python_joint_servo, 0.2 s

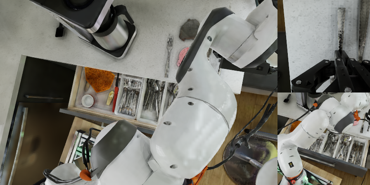R joints -36 47 15 -73 -12 112 -29, 643 -315 28, -11 3 -99, -14 99 5, 6. Camera 384 -153 753, 1 18 -98, 33 -93 -16
arm.servo_j([-0.635, 0.821, 0.265, -1.275, -0.214, 1.961, -0.505])
arm.gripper.move(0.006)

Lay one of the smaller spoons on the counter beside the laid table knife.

arm.servo_j([-0.611, 0.838, 0.242, -1.262, -0.250, 1.982, -0.479])
arm.gripper.move(0.020)
